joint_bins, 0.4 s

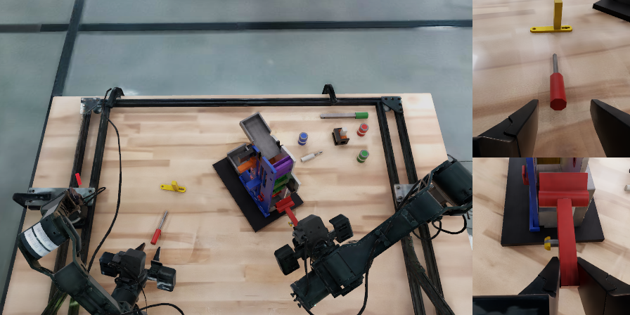R joints 34 108 70 -60 46 97, -65 -134 108, 66 33 -68, 47 -88 3, 12. L joints -54 125 66 -78 -42 -149, -98 241 48, 84 -22 -50, -24 -97 2, 38. Camera -310 11 1041, 43 1 -90, 0 -100 -1

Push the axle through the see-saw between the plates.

128 128 128 128 128 128 0 133 128 120 139 125 134 120
